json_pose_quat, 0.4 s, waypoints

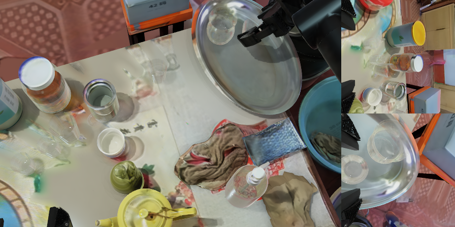R 643 -365 49, 44 23 -87, 47 -88 0, 67. L 367 229 207, 79 -11 -61, -15 -99 -2, 82. Camera 188 25 977, 31 -12 -94, -36 -93 0
{"right": {"position": [0.643, -0.365, 0.049], "rotation": [0.061, -0.938, -0.234, -0.250], "gripper": 0.067}, "left": {"position": [0.367, 0.229, 0.207], "rotation": [0.026, 0.894, -0.072, 0.442], "gripper": 0.082}}

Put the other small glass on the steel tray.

{"right": {"position": [0.614, -0.381, 0.136], "rotation": [0.061, -0.938, -0.232, -0.251], "gripper": 0.068}}
